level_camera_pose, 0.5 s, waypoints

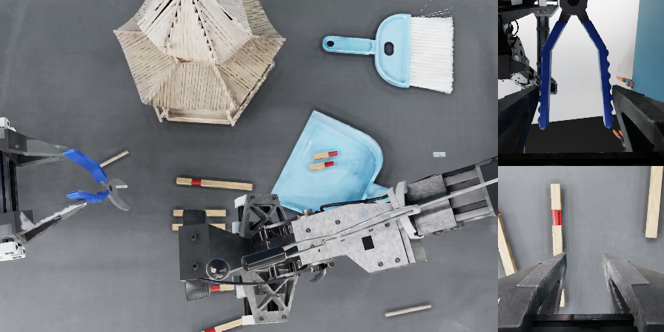R -23 752 78, -41 91 -3, -7 0 100, 24. L -204 612 160, 97 14 18, -18 0 98, 52. Camera 809, -1 96 27, 100 1 0
R494688270459591497493500600024 L449653290597514518482500598052

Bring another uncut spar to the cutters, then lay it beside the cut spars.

R499695264459591496490500599030 L449653290597514518482500598049
